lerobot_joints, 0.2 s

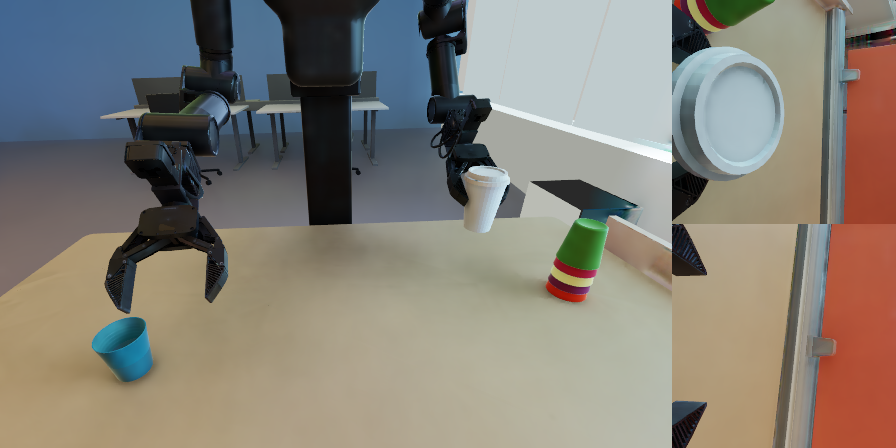R joints 10 -9 3 -99 -4 26 6, 484 -226 172, 81 12 -57, 15 -99 2, 103. L joints 61 20 5 -103 21 -24 0, 173 343 184, 86 0 -50, 0 -100 0, 78. Camera 806 -2 466, -89 2 -45, 3 100 -3
{"right_j1.pos": 9.7, "right_j2.pos": -8.6, "right_j3.pos": 3.0, "right_j4.pos": -98.9, "right_j5.pos": -3.6, "right_j6.pos": 26.5, "right_j7.pos": 6.3, "right_grip.pos": 100, "left_j1.pos": 61.1, "left_j2.pos": 19.5, "left_j3.pos": 5.2, "left_j4.pos": -102.7, "left_j5.pos": 20.5, "left_j6.pos": -24.1, "left_j7.pos": 0.0, "left_grip.pos": 76}

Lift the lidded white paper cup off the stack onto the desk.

{"right_j1.pos": 9.7, "right_j2.pos": -8.6, "right_j3.pos": 3.0, "right_j4.pos": -98.9, "right_j5.pos": -3.6, "right_j6.pos": 26.5, "right_j7.pos": 6.3, "right_grip.pos": 100, "left_j1.pos": 57.5, "left_j2.pos": 18.0, "left_j3.pos": 2.4, "left_j4.pos": -95.7, "left_j5.pos": 17.4, "left_j6.pos": -27.9, "left_j7.pos": -1.2, "left_grip.pos": 65}
